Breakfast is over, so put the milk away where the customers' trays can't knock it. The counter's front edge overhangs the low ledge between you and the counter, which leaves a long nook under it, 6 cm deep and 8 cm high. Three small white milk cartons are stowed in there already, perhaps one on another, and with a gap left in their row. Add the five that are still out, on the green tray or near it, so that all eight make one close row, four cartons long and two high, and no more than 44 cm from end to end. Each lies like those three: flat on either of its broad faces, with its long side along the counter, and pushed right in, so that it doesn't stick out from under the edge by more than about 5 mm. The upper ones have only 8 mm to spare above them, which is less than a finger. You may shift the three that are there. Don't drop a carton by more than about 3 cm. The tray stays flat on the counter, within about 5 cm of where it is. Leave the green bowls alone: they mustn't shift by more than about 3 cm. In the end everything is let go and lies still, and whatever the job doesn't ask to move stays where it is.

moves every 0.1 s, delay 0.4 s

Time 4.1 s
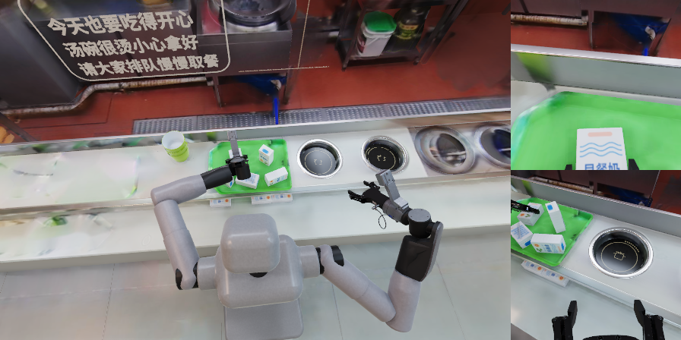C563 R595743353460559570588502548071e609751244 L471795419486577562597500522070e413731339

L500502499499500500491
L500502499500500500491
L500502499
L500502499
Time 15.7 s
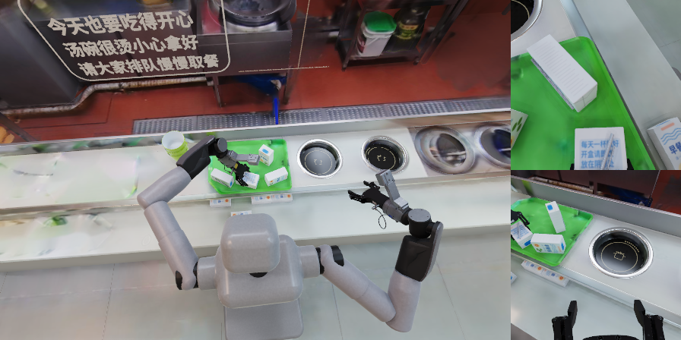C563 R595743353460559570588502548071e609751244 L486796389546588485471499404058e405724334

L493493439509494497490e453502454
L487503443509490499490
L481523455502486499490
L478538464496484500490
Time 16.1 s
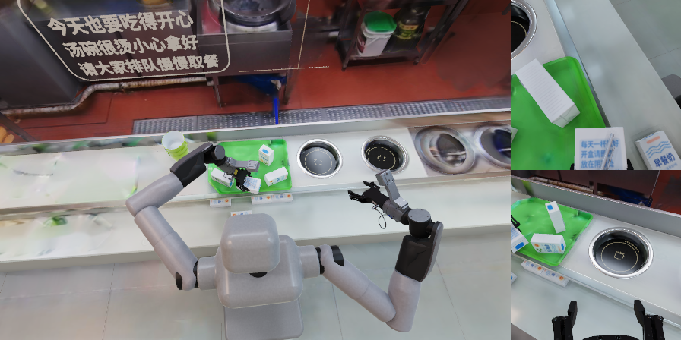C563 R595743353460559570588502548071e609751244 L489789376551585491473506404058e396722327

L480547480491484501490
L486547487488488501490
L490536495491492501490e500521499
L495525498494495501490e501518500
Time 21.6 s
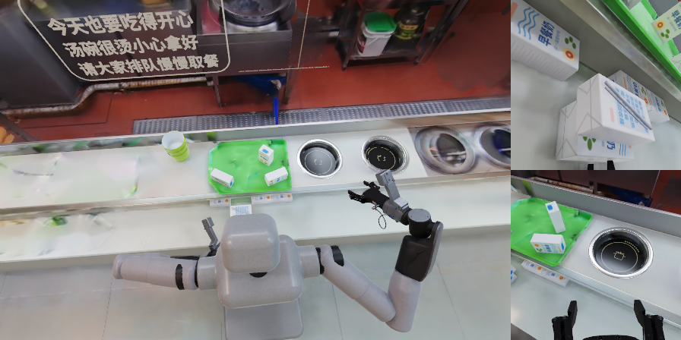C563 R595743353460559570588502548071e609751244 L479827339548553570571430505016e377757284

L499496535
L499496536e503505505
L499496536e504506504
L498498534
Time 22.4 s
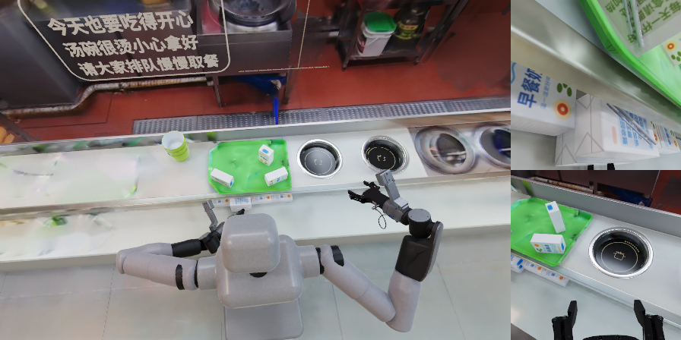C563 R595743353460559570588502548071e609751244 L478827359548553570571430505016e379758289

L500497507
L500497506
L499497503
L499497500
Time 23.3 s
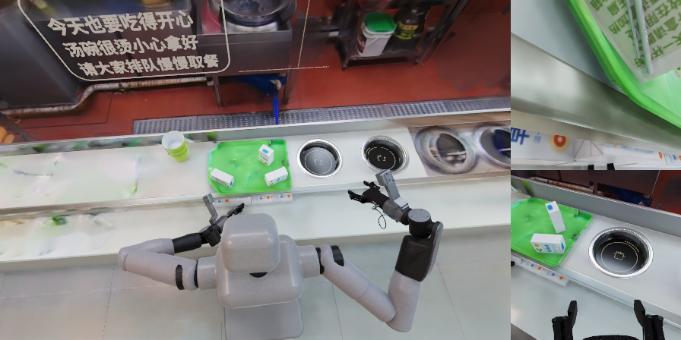C563 R595743353460559570588502548071e609751244 L477827367548553570571430505015e380759291

hold
L501497492500502500500
L501494485501503500500
L505480477503510500500
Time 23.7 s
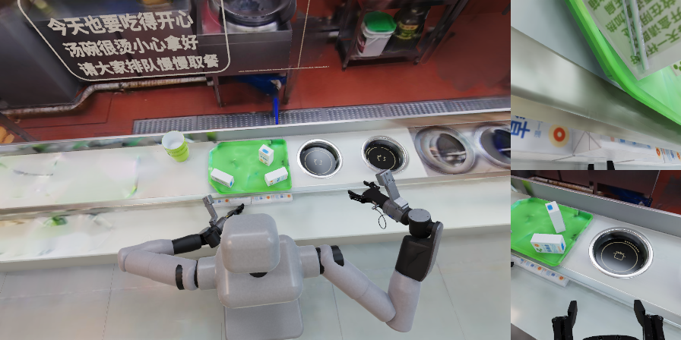C563 R595743353460559570588502548071e609751244 L477826366548553570571430504015e379758290

L509467472505517500500
L515449482510525502540
L521440491512531504540
L526436510516534507534
L529439524518535509515e505499524
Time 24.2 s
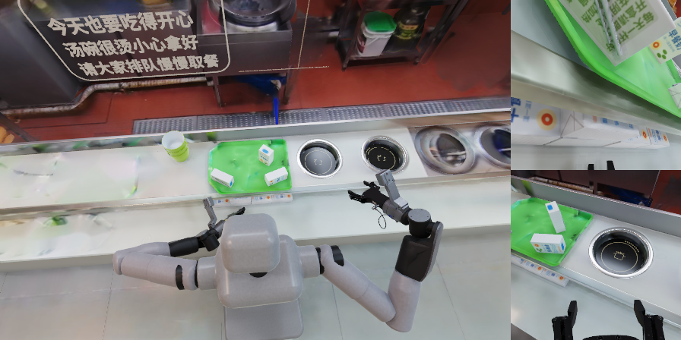C563 R595743353460559570588502548071e609751244 L480821358555551566571430495015e377754287

L532445539520533513505e516512548
L535451547521531515500
L539458552521527518500
L540464556522523522500
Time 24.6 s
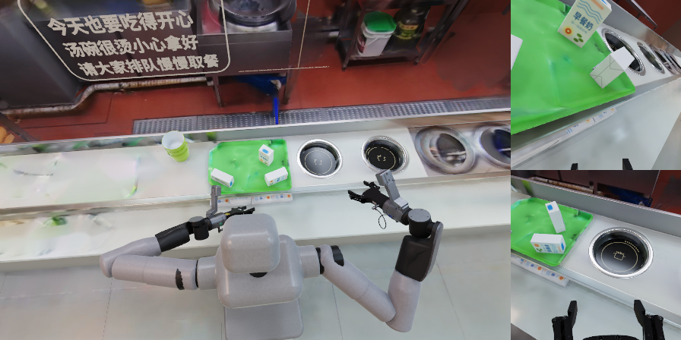C563 R595743353460559570588502548071e609751244 L490800355577548541563439452058e375744288

L537473549519516522500
L532482541516509520500e550474552
L523494525511505514500e536481532
L517500514506503509500
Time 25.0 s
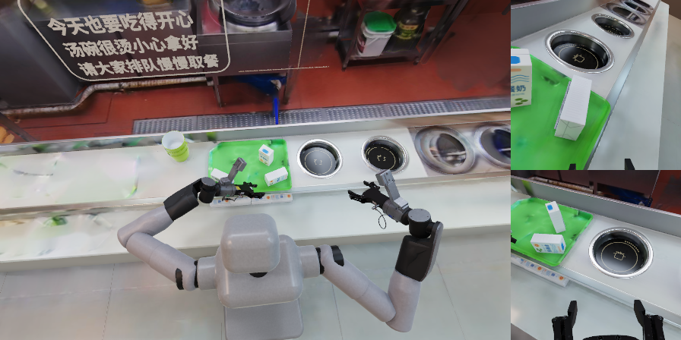C563 R595743353460559570588502548071e609751244 L502784372576561521546472416061e385745311

L507503506502501505500
L503500502
hold
hold
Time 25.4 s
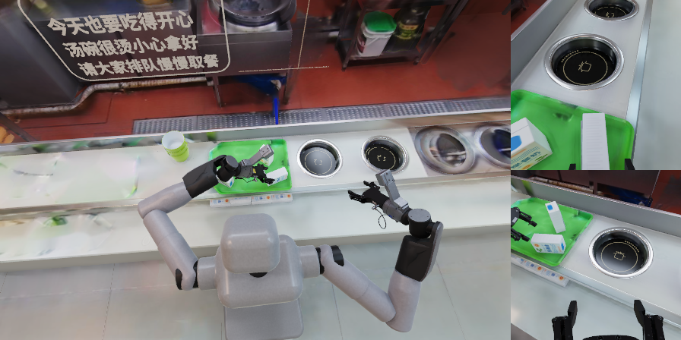C563 R595743353460559570588502548071e609751244 L513779387562574525538499407061e401738331

hold
L503504503
L507508504500499500500
L513515505
L517521505
L514520504e512501506
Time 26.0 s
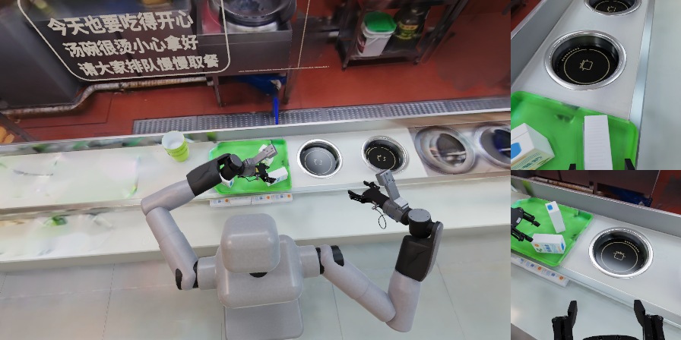C563 R595743353460559570588502548071e609751244 L514780388560576525537501407061e404737333

L511516503e509498505
L506509503
L505504502
L503502501500499499463
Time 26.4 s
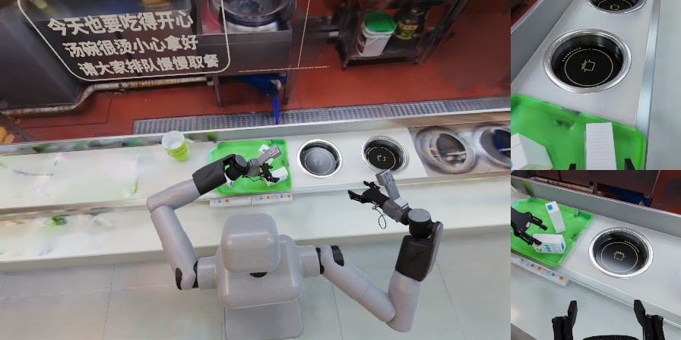C563 R595743353460559570588502548071e609751244 L519786390560575526538501408061e408739336

L501501500500499499463
L501501498500500500474
L500500499500500500489
L500500500500500500489
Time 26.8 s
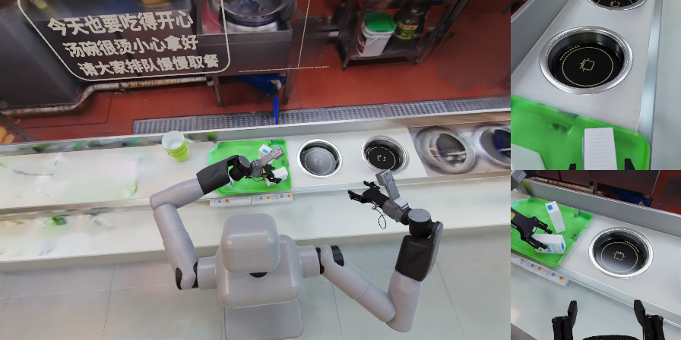C563 R595743353460559570588502548071e609751244 L521789392560576526539501408055e410738337

L500500500500500500489
L500500499
L500500500
L500500500
hold
L500493500
L500486500
L496474497502503495490
L491466494504505491490
L473473486510508488490
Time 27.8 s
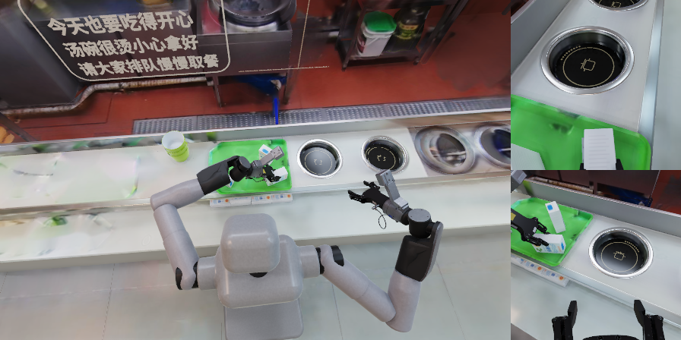C563 R595743353460559570588502548071e609751244 L521789391560576526539501408035e410739337

L462481477516510486490
L450493467522510489490
L446498462527510491490
L446500460530508494490e451507417
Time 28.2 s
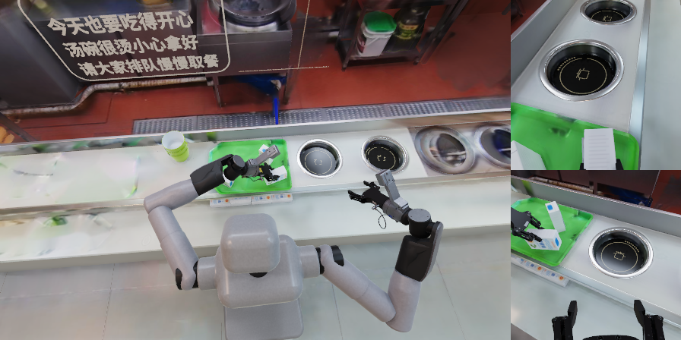C563 R595743353460559570588502548071e609751244 L519780388568569525533502406035e403737332

L447501462532504496490e463501414
L454502465531501498490
L458506468528499501490
L463510471526497502490
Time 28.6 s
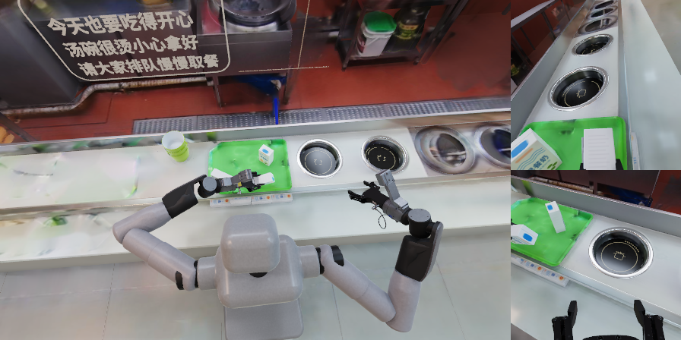C563 R595743353460559570588502548071e609751244 L500775376581547535520534408035e381737307

L464512474525496503490
L466519476524495504490
L466523478523493504490
L465536479522491506490
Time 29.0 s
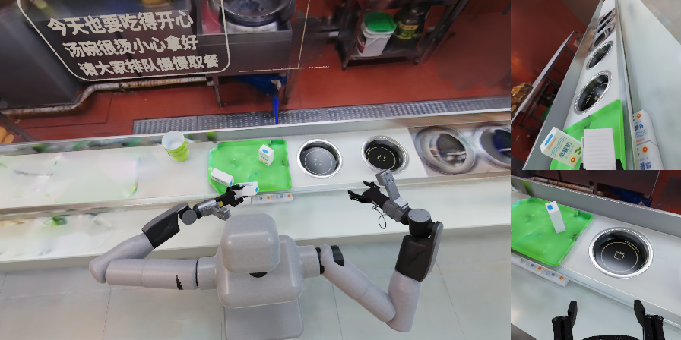C563 R595743353460559570588502548071e609751244 L482775363582526551518573434035e372735278

L464544480522490507490
L468555483517491508490
L471561487514491508490
L478557494510493507490
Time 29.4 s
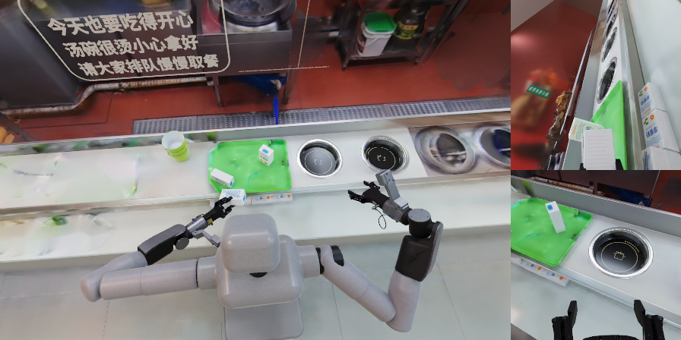C563 R595743353460559570588502548071e609751244 L468782354575509565515594469035e371731267

L485553498506494506490e507538512
L492534504503496504490e506528504
L496521505501498502490
L499507505
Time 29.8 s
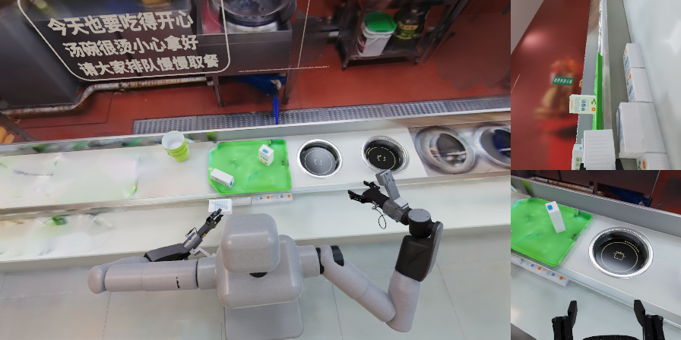C563 R595743353460559570588502548071e609751244 L454802349565500576506600496035e372739273

L500501503
L501498501
L501498500
L501497500
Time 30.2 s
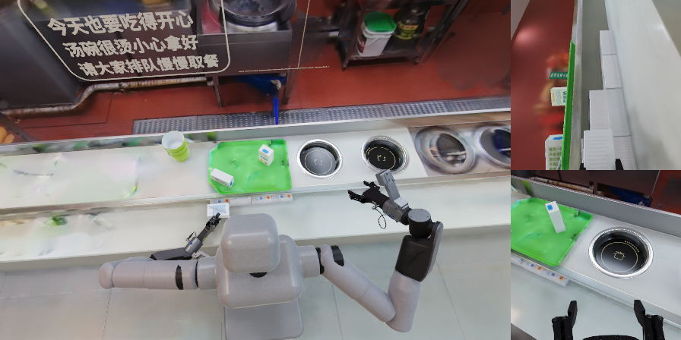C563 R595743353460559570588502548071e609751244 L451815350561500579500600500035e374748276

L501497501
L501498501
hold
hold
hold
